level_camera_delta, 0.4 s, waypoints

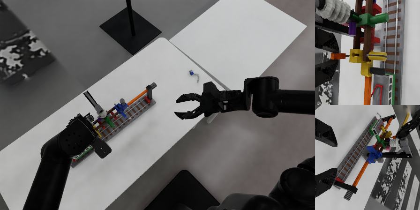R 86 785 319, -81 57 12, 16 1 99, 45. L -319 821 266, -30 87 39, -77 2 -64, 11. Camera 1053, 0 92 39, 100 0 0

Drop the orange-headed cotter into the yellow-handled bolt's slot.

R500500500500500500501 L500500501498502498489
